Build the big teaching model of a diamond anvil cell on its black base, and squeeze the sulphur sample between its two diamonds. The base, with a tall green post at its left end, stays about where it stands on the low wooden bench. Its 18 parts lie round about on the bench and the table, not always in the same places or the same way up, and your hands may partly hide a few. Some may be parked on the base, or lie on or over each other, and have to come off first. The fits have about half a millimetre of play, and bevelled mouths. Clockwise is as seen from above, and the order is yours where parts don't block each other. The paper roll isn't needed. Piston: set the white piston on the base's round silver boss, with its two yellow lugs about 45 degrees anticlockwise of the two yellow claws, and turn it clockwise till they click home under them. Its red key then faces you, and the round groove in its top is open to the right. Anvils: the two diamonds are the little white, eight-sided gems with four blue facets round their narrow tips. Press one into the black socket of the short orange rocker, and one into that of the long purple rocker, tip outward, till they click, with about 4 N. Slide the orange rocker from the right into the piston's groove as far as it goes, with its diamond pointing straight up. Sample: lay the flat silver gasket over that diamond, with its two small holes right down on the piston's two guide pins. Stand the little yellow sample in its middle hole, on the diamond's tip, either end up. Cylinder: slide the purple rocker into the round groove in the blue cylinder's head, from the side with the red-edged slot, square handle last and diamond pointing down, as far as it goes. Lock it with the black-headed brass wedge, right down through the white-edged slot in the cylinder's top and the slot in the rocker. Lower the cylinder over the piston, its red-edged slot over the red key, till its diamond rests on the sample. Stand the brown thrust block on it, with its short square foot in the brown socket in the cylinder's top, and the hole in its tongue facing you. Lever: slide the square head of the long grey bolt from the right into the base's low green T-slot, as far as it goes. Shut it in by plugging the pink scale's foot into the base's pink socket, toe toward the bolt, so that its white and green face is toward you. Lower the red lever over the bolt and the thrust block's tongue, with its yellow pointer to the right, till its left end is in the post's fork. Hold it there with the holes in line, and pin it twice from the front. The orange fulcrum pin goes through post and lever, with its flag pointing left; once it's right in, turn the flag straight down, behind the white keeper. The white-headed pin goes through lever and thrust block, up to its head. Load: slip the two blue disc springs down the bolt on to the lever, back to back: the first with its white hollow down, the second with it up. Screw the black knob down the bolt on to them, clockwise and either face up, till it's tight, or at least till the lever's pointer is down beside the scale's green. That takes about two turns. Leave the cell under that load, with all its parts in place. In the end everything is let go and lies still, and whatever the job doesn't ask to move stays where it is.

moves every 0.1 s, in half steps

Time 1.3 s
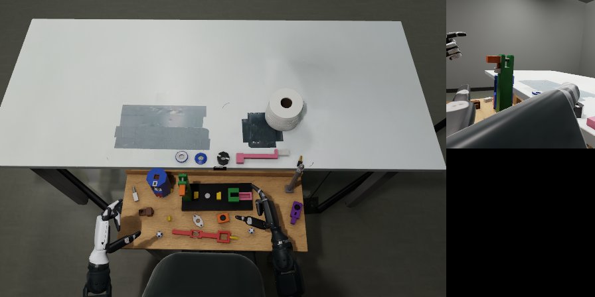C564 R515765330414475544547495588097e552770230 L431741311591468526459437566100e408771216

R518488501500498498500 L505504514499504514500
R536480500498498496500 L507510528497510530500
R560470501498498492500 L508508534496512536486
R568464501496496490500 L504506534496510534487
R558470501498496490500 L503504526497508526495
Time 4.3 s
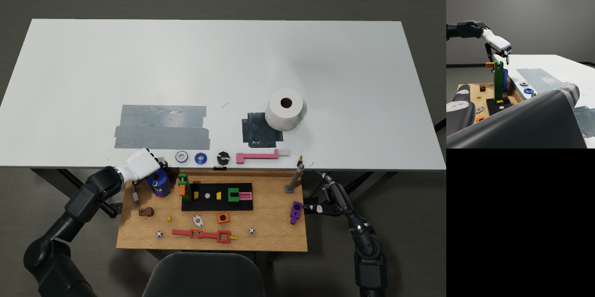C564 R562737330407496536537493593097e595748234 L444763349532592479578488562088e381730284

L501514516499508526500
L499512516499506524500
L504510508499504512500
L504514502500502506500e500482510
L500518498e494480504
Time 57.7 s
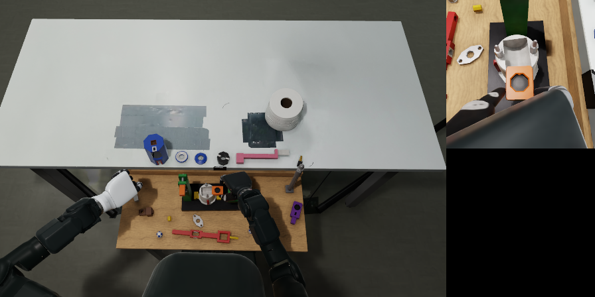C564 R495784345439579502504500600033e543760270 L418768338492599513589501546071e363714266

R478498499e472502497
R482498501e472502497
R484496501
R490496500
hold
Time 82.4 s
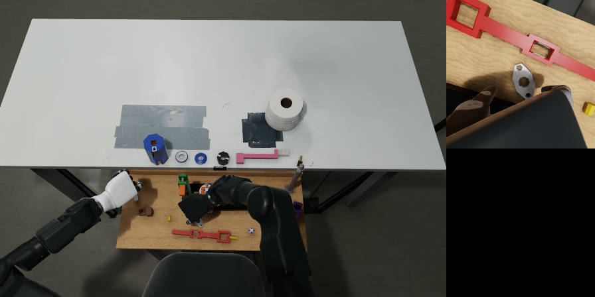C564 R479794327503599489405499469053e527703310 L418768338492599513589501546072e363714266

R492496492
R492496494
R492496494
R494496492
R496498494
hold
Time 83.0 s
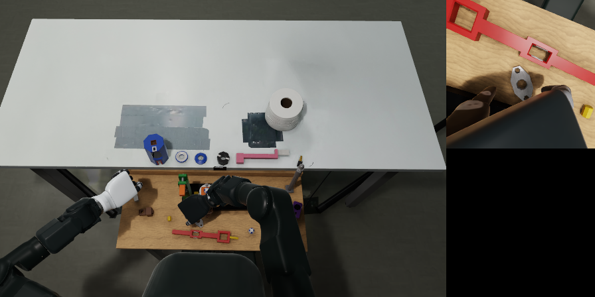C564 R478794326503599488405499468054e527703310 L418768338492599513589501546072e363714266

hold
hold
R498502502504514500500
R498508504506528502500
R502512496506534504500
R508516496508534502500
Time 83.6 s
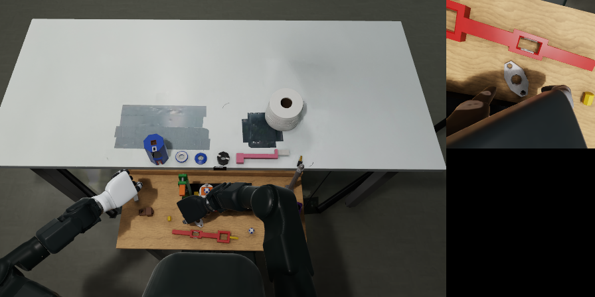C564 R476795327500600495401499484054e530702310 L418768338492599513589501546072e363714266

R510516490506534502500
R506516490504534502500
R506516492500522500500
R504518492498508500500
R502518496
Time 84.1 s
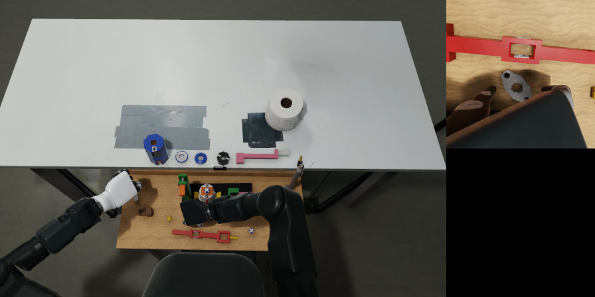C564 R477798325498600499400498501054e534704310 L418768338492599513589501546072e363714266

R502520498
R502520498
R500514496
R500510494
R500504496
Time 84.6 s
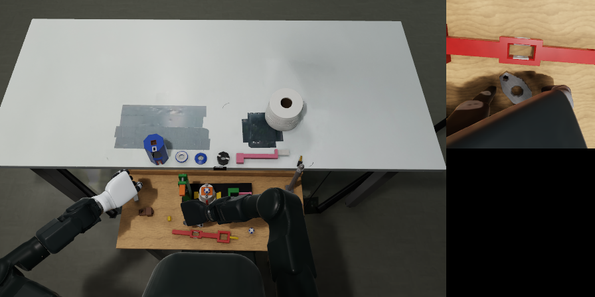C564 R477801325498600498400498503054e534707310 L418768338492599513589501546072e363714266

R502504498500500500460
R502504500500500500460
R502504498500500498479
R502502498500500498484
R502502498500498500484
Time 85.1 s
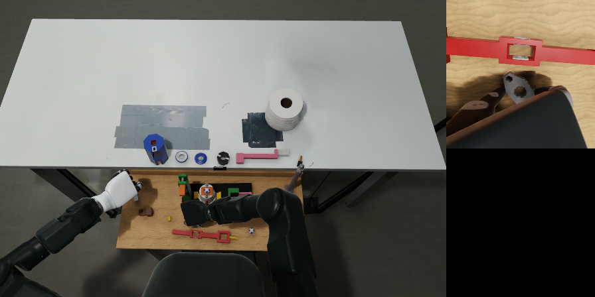C564 R477801325497600498400498503034e534707310 L418768338492599513589501546072e363714266

R502500500500500500484
hold
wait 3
R500476502
R498452504
R514422503
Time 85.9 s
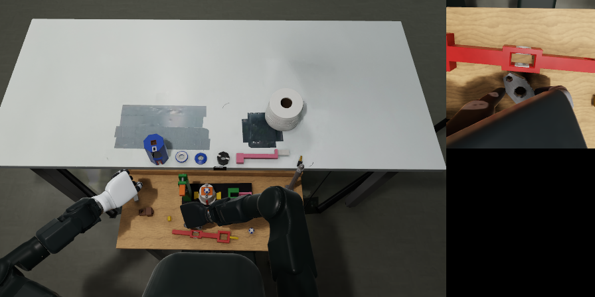C564 R477799322498600497400498502034e534705310 L418768338492599513589501546072e363714266

R531400513
R563400515
R581404520
R570412541504510500490
R549418558504518502490e562440491
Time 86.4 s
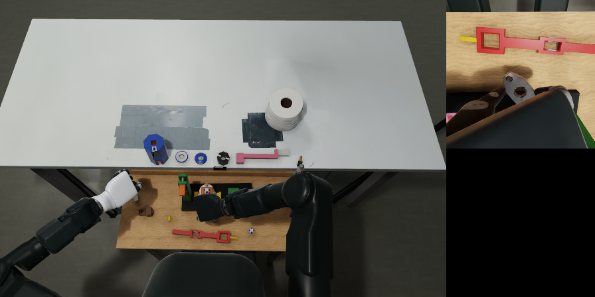C564 R490779325499600497400499505034e547686312 L418768338492599513589501546072e363714266

R517432567504530502490e538460492
R497446566504538502490
R485458559502538502490
R472462553502536504490
R466468554504536502490
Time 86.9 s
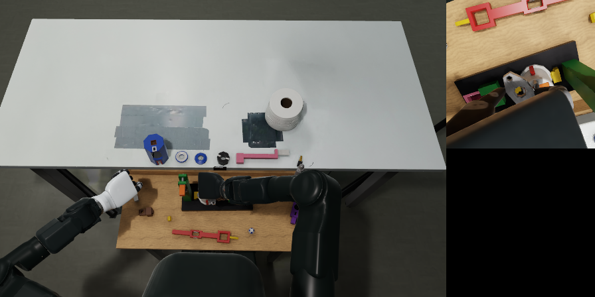C564 R490769337498600498407499536034e550681311 L418768338492599513589501546072e363714266

R466476550504532502490
R471482533502518502490
R479500523502516502490
R483512519502520502490e488530503
R483518515500518502490e490534502
